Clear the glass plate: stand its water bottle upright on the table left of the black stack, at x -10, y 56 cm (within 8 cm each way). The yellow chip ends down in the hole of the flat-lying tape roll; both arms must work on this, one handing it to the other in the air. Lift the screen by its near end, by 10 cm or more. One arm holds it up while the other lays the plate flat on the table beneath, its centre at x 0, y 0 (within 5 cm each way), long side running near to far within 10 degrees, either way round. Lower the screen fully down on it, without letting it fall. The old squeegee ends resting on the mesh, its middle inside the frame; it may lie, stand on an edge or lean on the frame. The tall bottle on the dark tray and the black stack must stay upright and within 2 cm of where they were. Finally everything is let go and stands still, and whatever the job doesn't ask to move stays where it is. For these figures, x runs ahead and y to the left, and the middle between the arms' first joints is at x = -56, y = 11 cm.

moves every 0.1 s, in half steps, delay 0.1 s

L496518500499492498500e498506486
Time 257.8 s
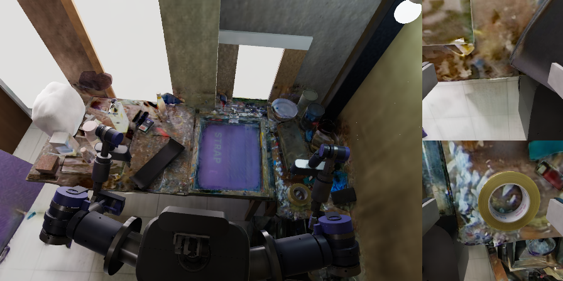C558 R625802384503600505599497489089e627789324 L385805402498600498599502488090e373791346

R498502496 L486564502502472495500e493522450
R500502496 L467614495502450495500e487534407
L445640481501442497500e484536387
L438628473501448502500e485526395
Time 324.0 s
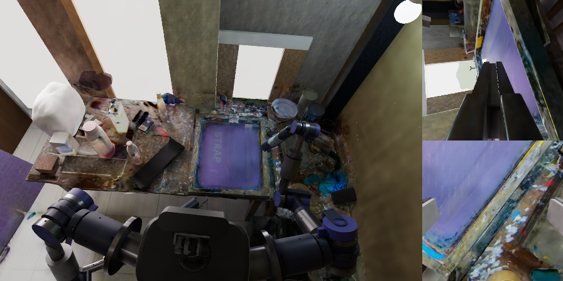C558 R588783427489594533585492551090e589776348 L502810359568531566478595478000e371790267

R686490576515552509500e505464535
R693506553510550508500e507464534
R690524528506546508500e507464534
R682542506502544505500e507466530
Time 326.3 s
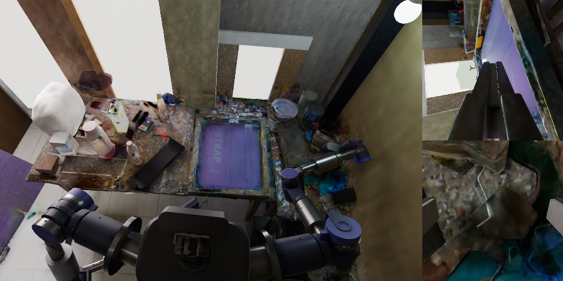C558 R680815427511594532593502464090e595756365 L502810359568531566478595478000e371790267

R494512501497524508500e505504498
R493514499495526509500e505506498
R494516496496530511500e507506497
R494518496496534511500e506506495
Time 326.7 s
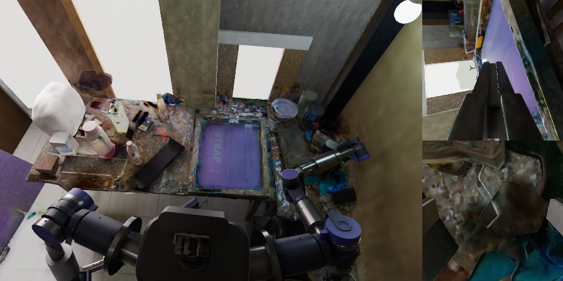C558 R678817427510595528584507446090e595757364 L502810359568531566478595478000e371790267

R494518496495534509500e506508495
R493520494495536509500e506508495
R493520494495538509500e506508495
R493520494493540508500e509508496
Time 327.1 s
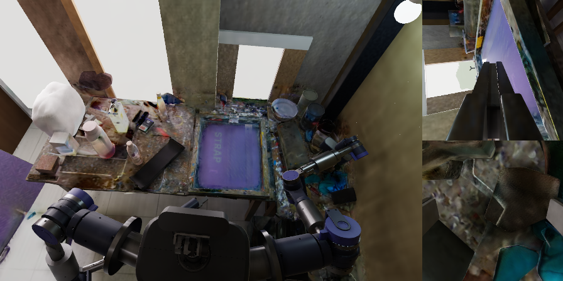C558 R677821426510597522565511425090e597759363 L502810359568531566478595478000e371790267

R493520494494538507500e509508496
R494520492494538507500e506508495
R493520490494538505500e507506497
R496518491495534502500e506506495
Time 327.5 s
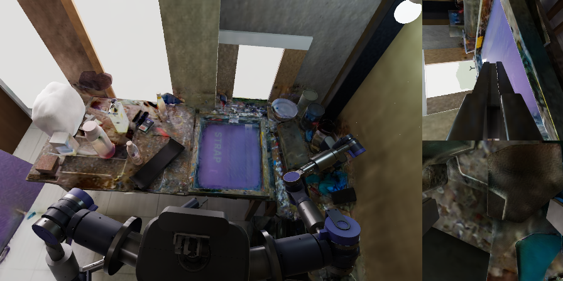C558 R676826425510598515538510408090e598760362 L502810359568531566478595478000e371790267

R497518493495532504500e506506495
R496516491495530502500e509506496
R496514491496526502500e505506496
R497512493496522502500e503504497
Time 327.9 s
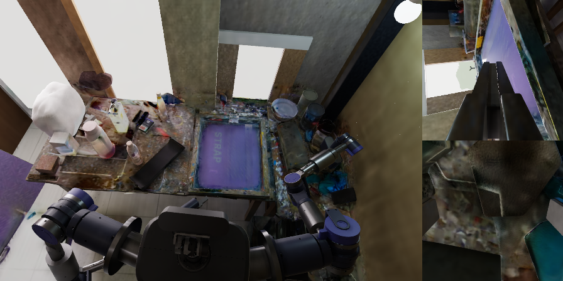C558 R675829423510599509515508401090e600762361 L502810359568531566478595478000e371790267

R499510494496520502500e505502498
R500506496498514501500e504502498
R499504498499506498500e499502498
Re499502498
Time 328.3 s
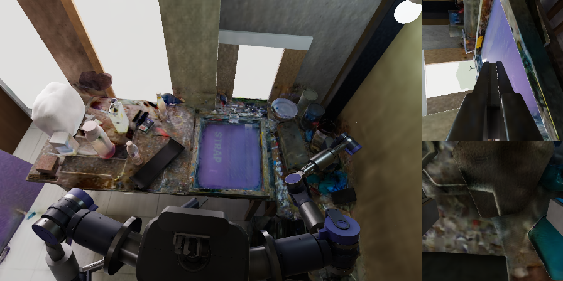C558 R675831422511599506502506400090e601762361 L502810359568531566478595478000e371790267

hold
hold
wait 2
R501512497500500500492
R501524497500500500492
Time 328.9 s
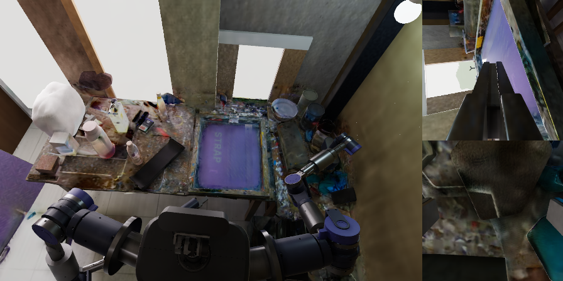C558 R675831422512599506502506400087e601763361 L502810359568531566478595478000e371790267

R501522497
R499518498
R499518498
R501518497
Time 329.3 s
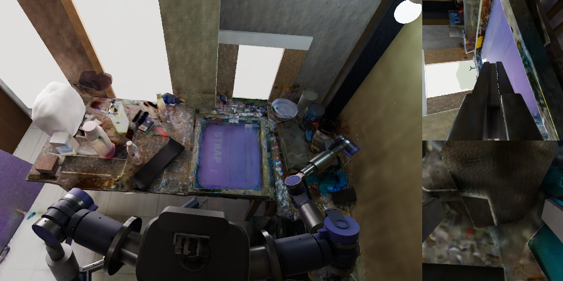C558 R675835421512599506502505400082e601764359 L502810359568531566478595478000e371790267

R499516498
R499514498
R502512499
R500510500
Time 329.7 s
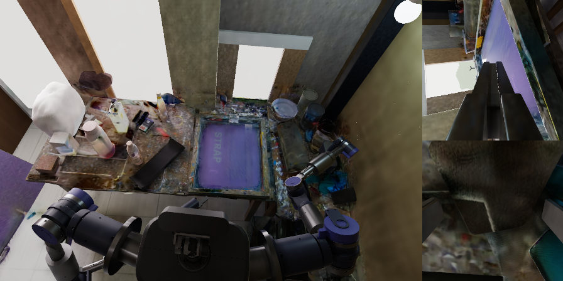C558 R675839421512599506502505400082e601765359 L502810359568531566478595478000e371790267

R500506500
R500502500500500500460
R500500500501500502460
R500502500501500502475
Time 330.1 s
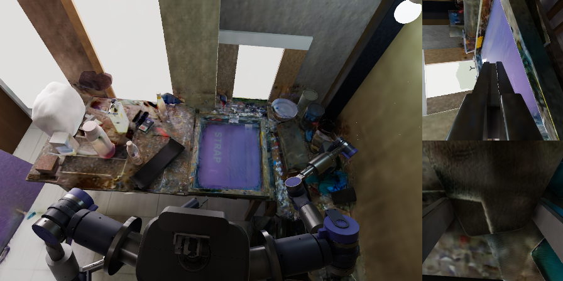C558 R675840421512599506502506400066e601765358 L502810359568531566478595478000e371790267

R500500500500500500475
R498500501500500500475
R499490498
R498480496
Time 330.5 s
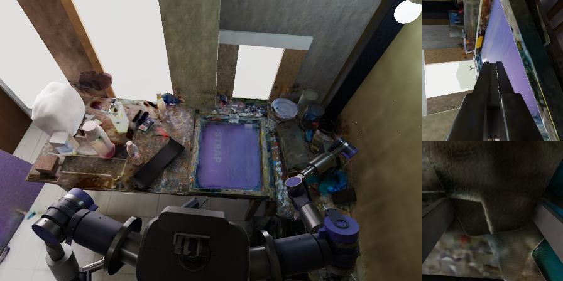C558 R675840421511599506502506400066e601765359 L502810359568531566478595478000e371790267

R498458496
R498438495
R489412494
R480396489
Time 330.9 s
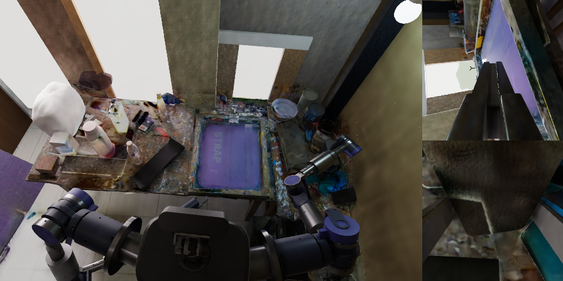C558 R674830419511599506502506400066e599763360 L502810359568531566478595478000e371790267

R463392490
R449400490
R439408492e466492502
R434416495e471496498
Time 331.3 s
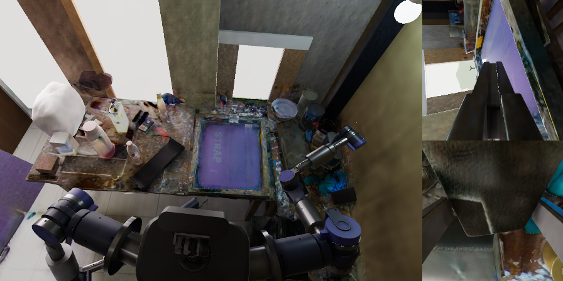C558 R666808417511599505501505400066e592758363 L502810359568531566478595478000e371790267

R461454496
R491490500
hold
hold
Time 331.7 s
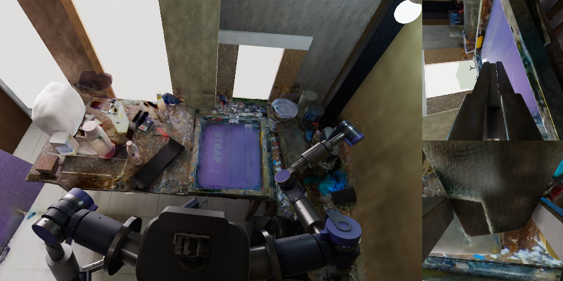C558 R659799417511599506502506400066e589758363 L502810359568531566478595478000e371790267

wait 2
R492502506e497502499
R470506522e487504495
R439510541501498497490e475510489
R407516557e463514482
R377526564501496497490e456516476
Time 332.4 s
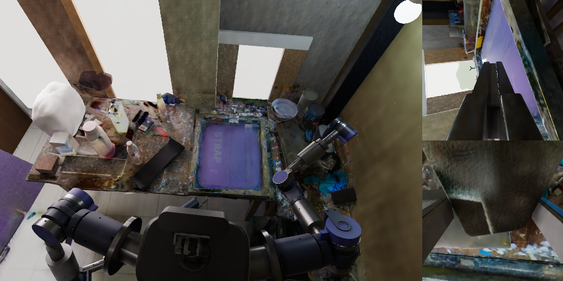C558 R650800423512599506501506400066e585759361 L502810359568531566478595478000e371790267

R348532566503496497490e447520471
R324542557e442520465
R310548542e444518464
R294554525500496500490e443520460
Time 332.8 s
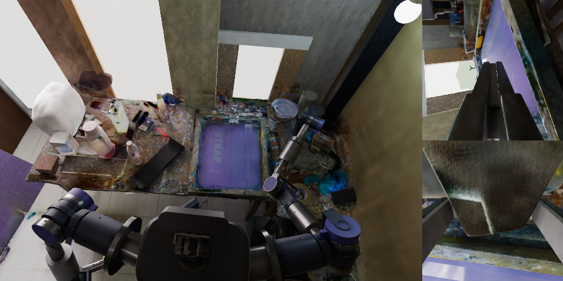C558 R617808436514599508502508400066e575763356 L502810359568531566478595478000e371790267

R292556506e444518457
R301558487499498503490e446516458
R316556471e453512460
R339550463496498502490e459510463
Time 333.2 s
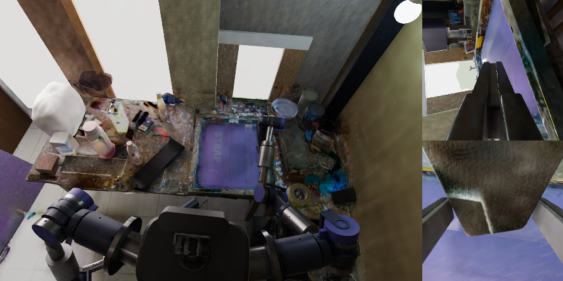C558 R575820437512599508502508400066e564766347 L502810359568531566478595478000e371790267

R370542460495500502490e468504473
R406530466e477504478
R447518480e487504486
R481508491e495502494
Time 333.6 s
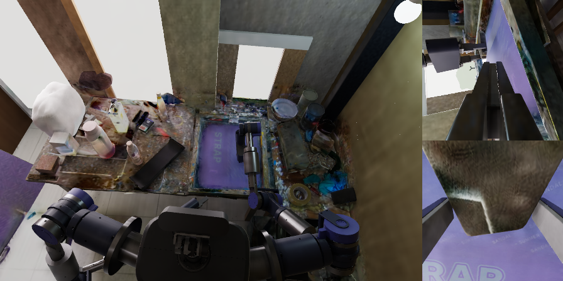C558 R549828430511599506502506400066e558768342 L502810359568531566478595478000e371790267

R497502497
hold
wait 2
R500508500
R500518500
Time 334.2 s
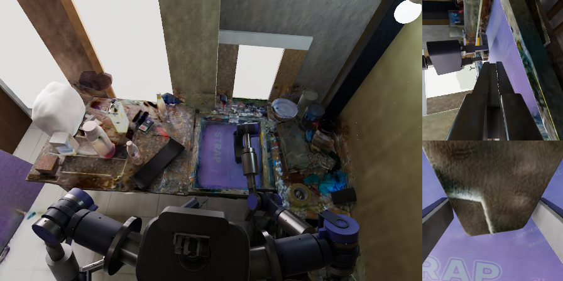C558 R548829429511599506502506400066e557768341 L502810359568531566478595478000e371790267

R500520500
R500520500e527514506
R500518500e532516508
R506516499
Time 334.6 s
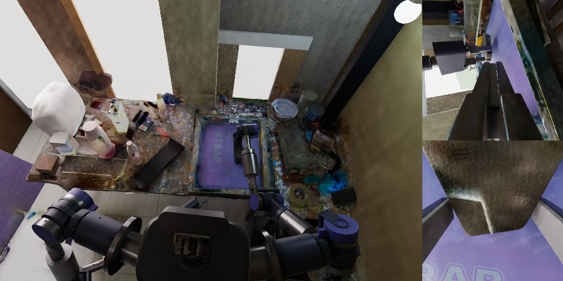C558 R548832429511599507502506400066e559770341 L502810359568531566478595478000e371790267

R502512499
R500512500
R500510500e520508506
R500506500e523508507
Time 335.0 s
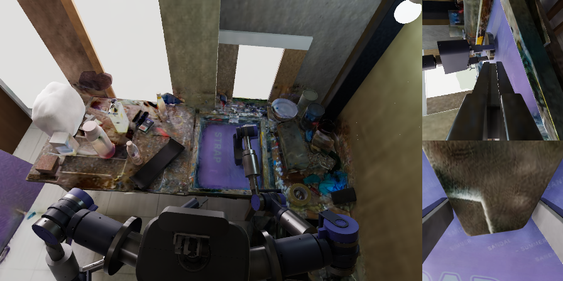C558 R548835429511599506502506400066e562771341 L502810359568531566478595478000e371790267

R503504501500500500525
R502502499500500500525
R500500500500500500517
hold
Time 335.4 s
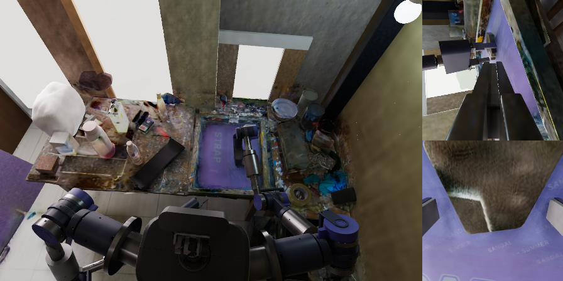C558 R548836429511599506502506400090e564772342 L502810359568531566478595478000e371790267

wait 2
R496466500
R491430500
R503404497
R514396487e511490519
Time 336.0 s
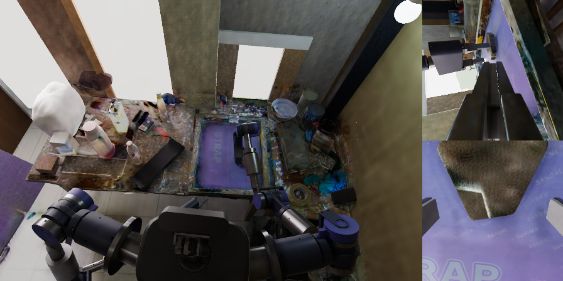C558 R548827428511599505502505400090e564770343 L502810359568531566478595478000e371790267

R519394478e518494520
R523398474
R513442485
R502488499
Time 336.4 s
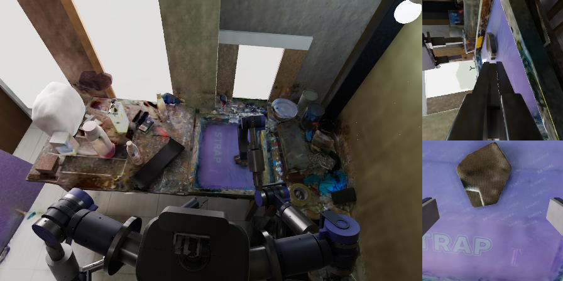C558 R551806424511599506502506400090e565769346 L502810359568531566478595478000e371790267

hold
hold
hold
hold
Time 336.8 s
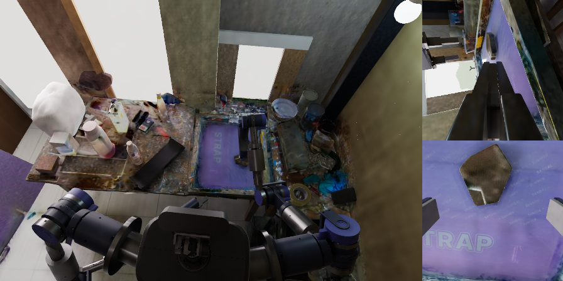C558 R551805424510599506502506400090e565768347 L502810359568531566478595478000e371790267

hold
hold
hold
hold
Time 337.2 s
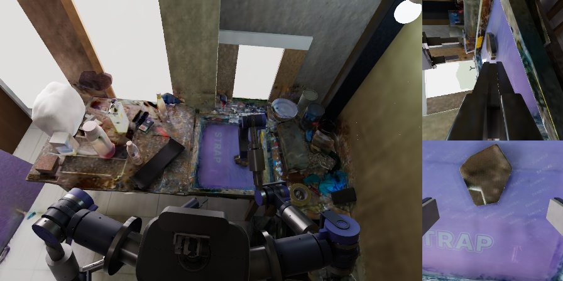C558 R551805424510599506502506400090e565768347 L502810359568531566478595478000e371790267

hold
hold
hold
hold
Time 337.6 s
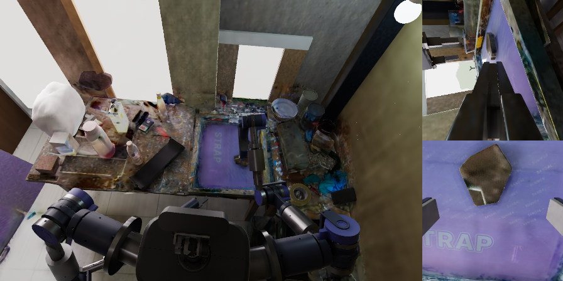C558 R551805424510599506502506400090e565768347 L502810359568531566478595478000e371790267

hold
hold
hold
hold
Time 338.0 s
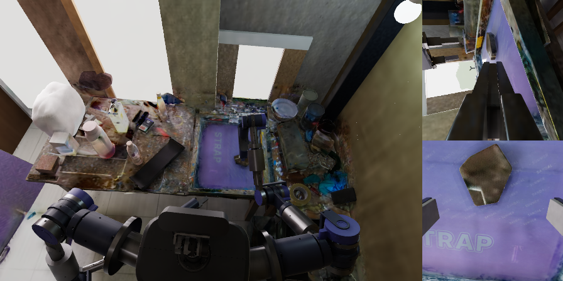C558 R551805424510599506502506400090e565768347 L502810359568531566478595478000e371790267

done
